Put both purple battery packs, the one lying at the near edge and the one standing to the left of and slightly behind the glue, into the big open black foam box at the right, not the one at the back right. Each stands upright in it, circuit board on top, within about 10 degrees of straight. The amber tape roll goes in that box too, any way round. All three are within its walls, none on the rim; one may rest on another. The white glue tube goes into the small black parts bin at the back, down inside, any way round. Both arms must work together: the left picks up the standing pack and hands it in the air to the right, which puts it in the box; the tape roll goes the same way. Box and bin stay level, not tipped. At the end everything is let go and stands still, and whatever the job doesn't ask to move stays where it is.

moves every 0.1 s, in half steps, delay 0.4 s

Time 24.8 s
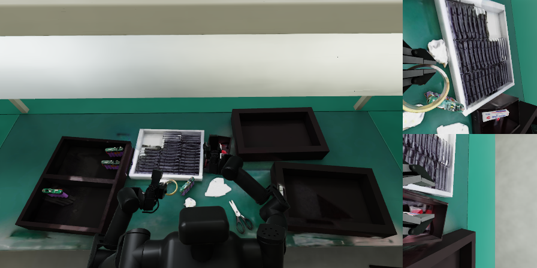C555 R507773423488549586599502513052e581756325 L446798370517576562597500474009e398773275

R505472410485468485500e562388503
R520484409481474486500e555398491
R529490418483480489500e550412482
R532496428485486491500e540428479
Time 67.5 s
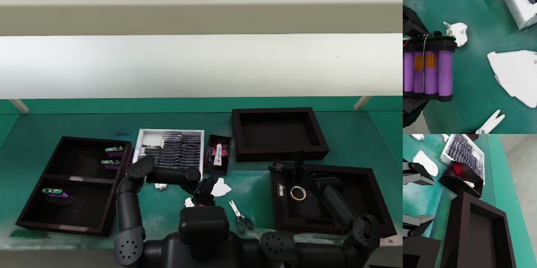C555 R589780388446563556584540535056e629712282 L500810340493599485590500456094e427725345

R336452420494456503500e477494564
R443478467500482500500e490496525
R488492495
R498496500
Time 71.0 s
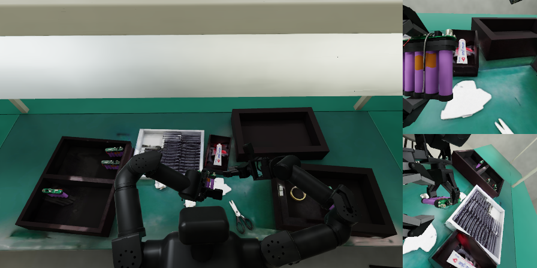C555 R529765373422560519556553563056e624712302 L505795379531564570485576437094e432701346

L511476511518516505490e502486498
L507482507512512505490e500490498
L504490504506506502490e498494498
L502494502e498496500
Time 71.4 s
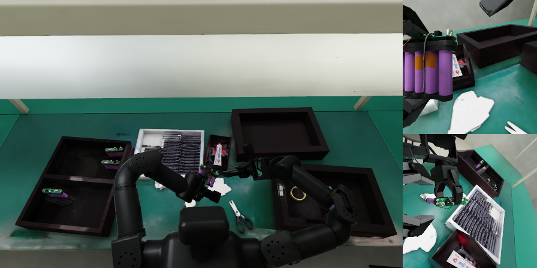C555 R529765373422560519556553563056e624712302 L508788383540556573469583454094e433697345

hold
hold
hold
hold
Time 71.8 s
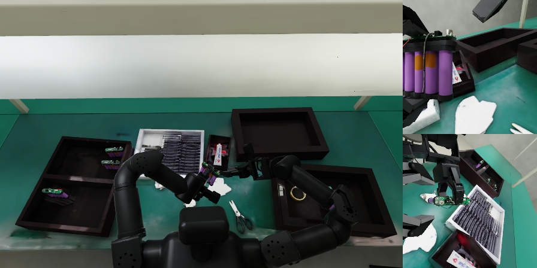C555 R529765373422560519556553563056e624712302 L509786383542553574465584459094e433695345

L506494499
L512490499
L525480494
L535472493e506512502
L545464494e510516505
L547466488
L545468488
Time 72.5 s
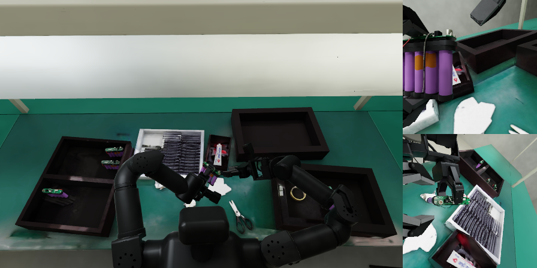C555 R529765373422560519556553563056e624712302 L511784382542553573465584459094e434695345

L543468492
L530476496e510514503
L520482498e502520504
L508494497
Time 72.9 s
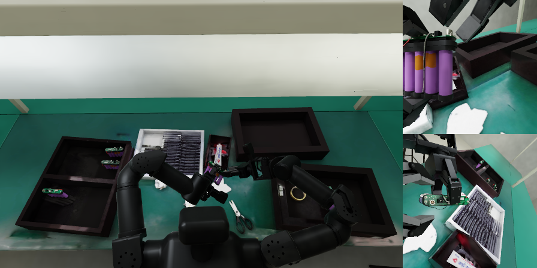C555 R529765373422560519556553563056e624712302 L520778380543553573465584460094e437697346

L504498498
hold
hold
R500500500500500500460
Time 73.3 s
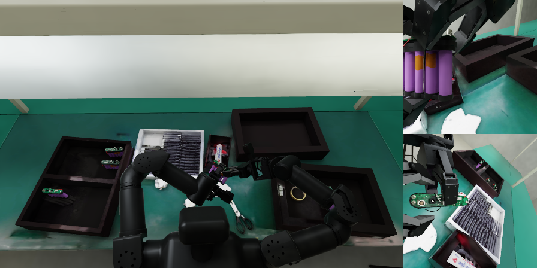C555 R529765373422560519556553563056e624712302 L524774380543552574465585460094e440698346

R500500500500500500460
R500500500500500500462
R500500500500500500481
R500500500500500500487
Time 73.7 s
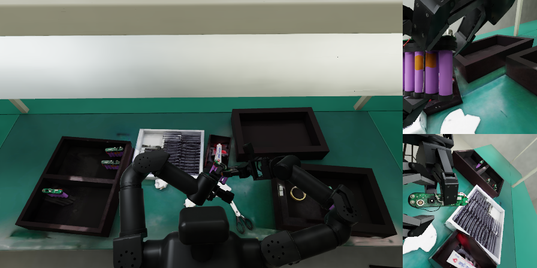C555 R529765373422560519556553563046e624712302 L524774380543552574465585460094e440698346

R500500500500500500487
R500500500500500500487
hold
hold
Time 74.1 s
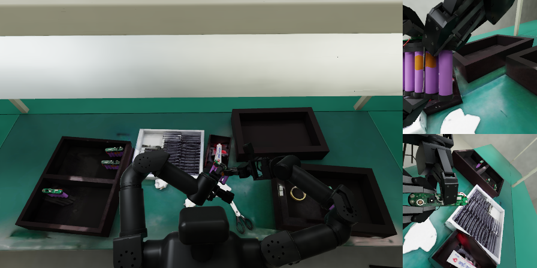C555 R529765373422560519556553563022e624712302 L524774380543552574465585460094e440698346

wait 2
L500500500500500500514
L500500500500500500514
L500500500500502500512
hold
L496504498
L496504498
L498502498
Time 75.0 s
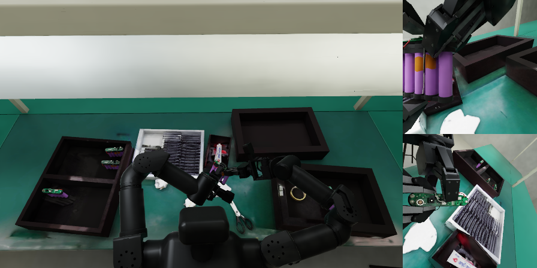C555 R529765373422560519556553563022e624712302 L525773380543552574465585460107e440698346

L489490483
L481478466
L474466454
L472460448
L476462452
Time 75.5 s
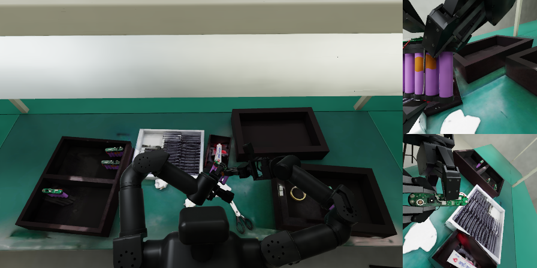C555 R529765373422560519556553563022e624712302 L524773379543552574465585460107e439697346

L481468458
L490484477e502474494
L497496490e506476495
hold
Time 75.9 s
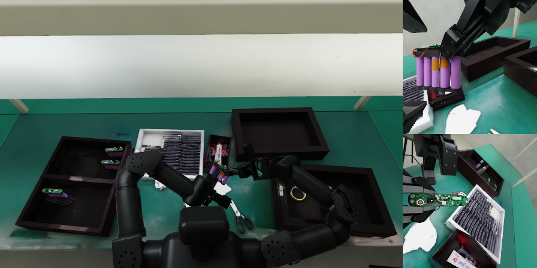C555 R529765373422560519556553563022e624712302 L518766370543552574465585460107e435695345

L496504500
L498504500
hold
hold
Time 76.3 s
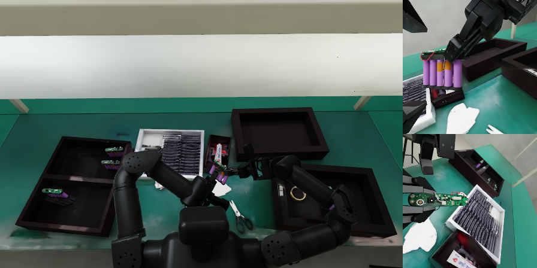C555 R529765373422560519556553563022e624712302 L517763367544552574465585461107e435693345

hold
R517504511500504500490e503500492
R569516538506518497490e513500469
R649532569513536493490e523500436
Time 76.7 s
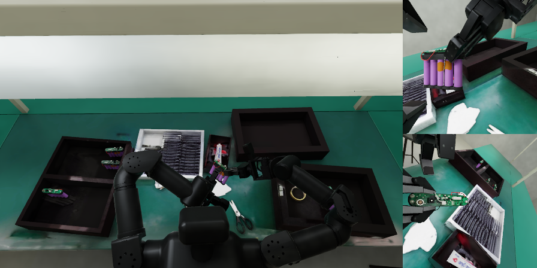C555 R529765373422560519556553563022e624712300 L517763367543552573465585460107e435693345

R727546575517550487490e528500404
R789554554518558481490e526496384
R832556509516560473490e517492369
R711534491510536481490e507494418
R713530453506534478490e499492416
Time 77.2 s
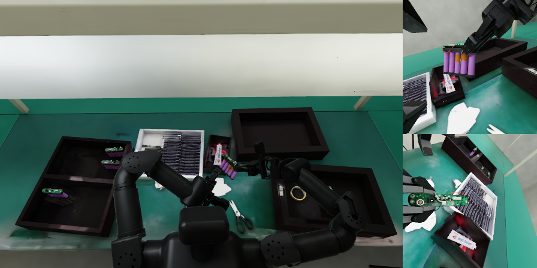C555 R555770385431561540571544555022e627712290 L517764367543552573465585460107e434693345

R760524415511536469490e493486395
R719526422502534476490e493488415
R673522400498526480490e488488429
R673508380500520474490e480484422
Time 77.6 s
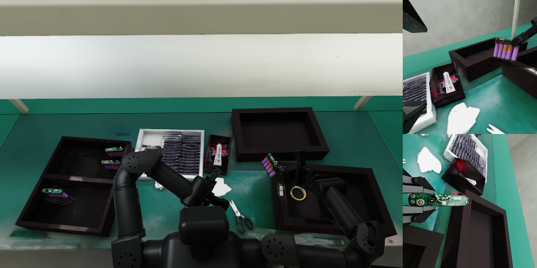C555 R603777385455564563589527536022e629711270 L517764367543552573465585460107e434693345

R697514352494528471490e477482416
R613510401495518484490e484488451
R537502463499506494490e494496481
R509502491
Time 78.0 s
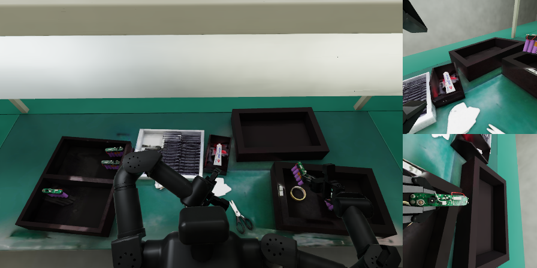C555 R649781364484568571598507516022e627708255 L517764367543552573465585460107e435693345

hold
hold
hold
R502506502e501498506
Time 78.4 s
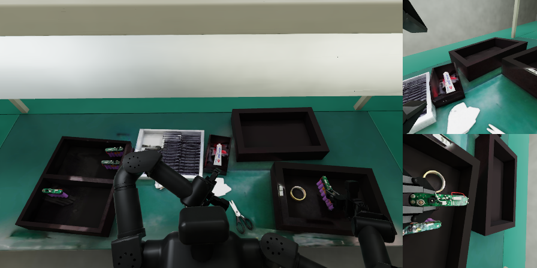C555 R662782352494571571600500509022e625707246 L517764367543552573465585460107e435693345

R499524508e506496519
R495552510500498502490e511494537
R496576506e516494553
R500592496e515500559
R503598486e513508559
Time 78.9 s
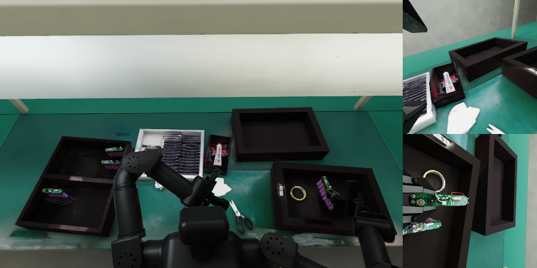C555 R663783353494570571600500509022e626706249 L517764367543552573465585460107e435693345

R504594478e510514553
R506576474494502498490e507514541
R506550478e504510524
R503524486e501504510
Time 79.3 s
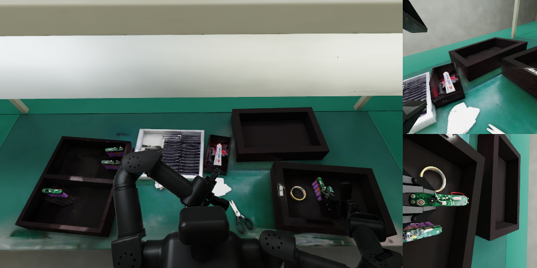C555 R662798355492569572600501510022e628706258 L517764367543552573465585460107e435693345

R502508494
R502502498
hold
hold
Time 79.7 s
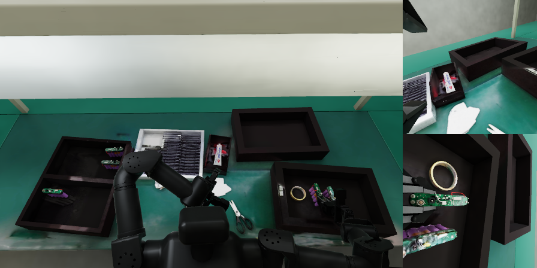C555 R662808352493571570600500509022e629709264 L517764367543552573465585460107e435693345

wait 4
R502504500
R502508500
R500510498
R500512496
R500512498
R500512496
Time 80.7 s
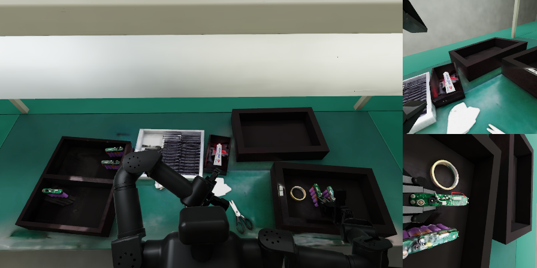C555 R663809352494571571600500509022e629709265 L517764367543552573465585460107e435693345

R500508498
R500504496
hold
hold
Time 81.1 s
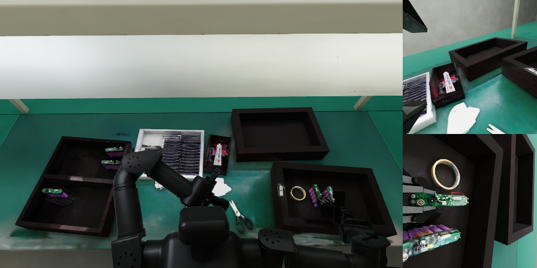C555 R663811352494571571600500509022e629710266 L517764367543552573465585460107e435693345

R500500498500502500536
R500498498500502500536
R498494498500500500529
R498492498500500500510
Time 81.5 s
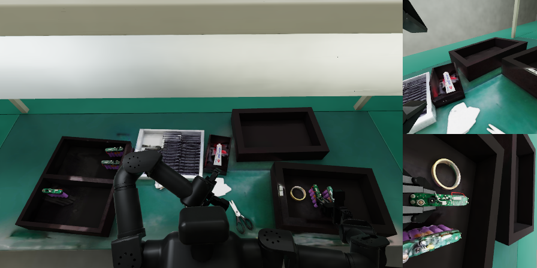C555 R663811352494571570600500509022e629710266 L517764367543552573465585460107e435693345

R498466498
R498440498
R502414502
R500408502
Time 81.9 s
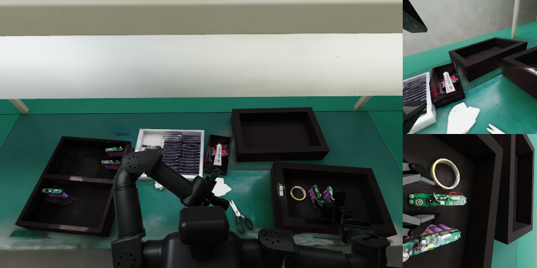C555 R663810352494570571600500508055e629709265 L517764367543552573465585460107e435693345

R500412504
R498422504
R496458502
R498486500
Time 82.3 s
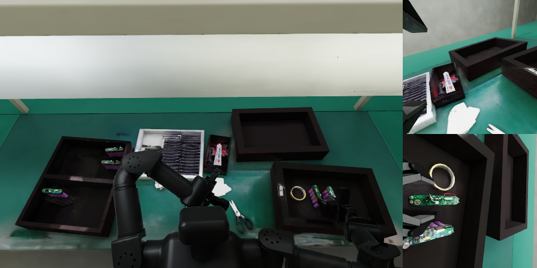C555 R663796351495571570600500508055e628703258 L517764367543552573465585460107e435693345

R496504498
R498504498
R498502498
R498502498
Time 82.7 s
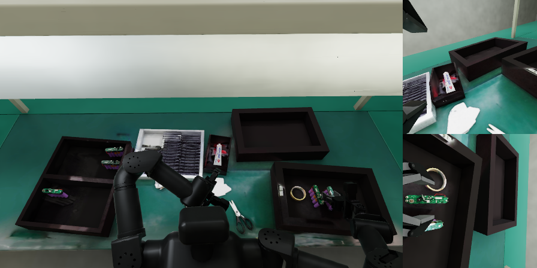C555 R663786352495570571600499508055e626698254 L517764367543552573465585460107e435693345

R498502498
R498504498
R498504498
hold
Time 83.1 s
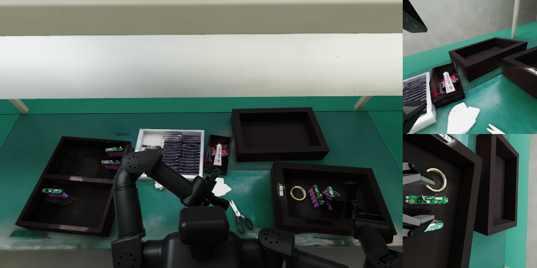C555 R663786352495570571600500508055e626698254 L517764367543552573465585460107e435693345

hold
hold
hold
hold
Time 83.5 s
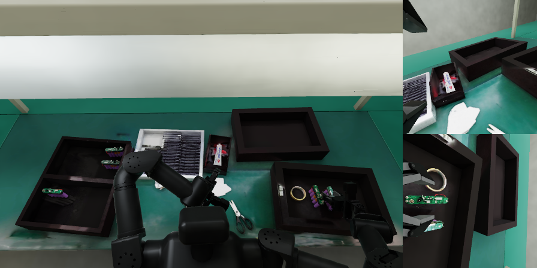C555 R663786352495570571600499508055e626698254 L517764367543552573465585460107e435693345

hold
hold
hold
hold
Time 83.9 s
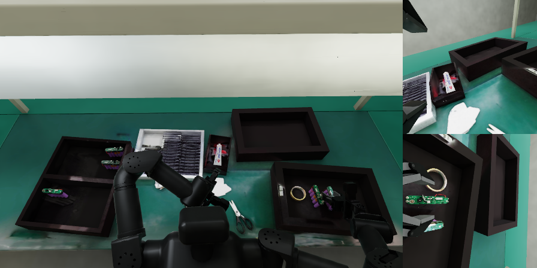C555 R663786352495570571600500508055e626698254 L517764367543552573465585460107e435693345

done
